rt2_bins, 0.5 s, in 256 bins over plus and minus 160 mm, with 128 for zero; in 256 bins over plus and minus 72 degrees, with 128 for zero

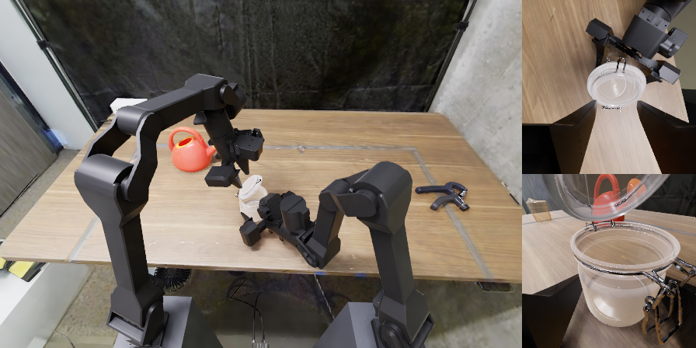R 309 46 25, 69 66 -31, 69 -72 0, 77. L 320 75 140, -9 -29 -95, -96 28 1, 47. Camera -117 11 612, 69 3 -72, 3 -100 0

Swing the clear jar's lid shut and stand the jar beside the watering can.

0 128 128 128 128 128 128 47 123 109 108 128 128 128 113
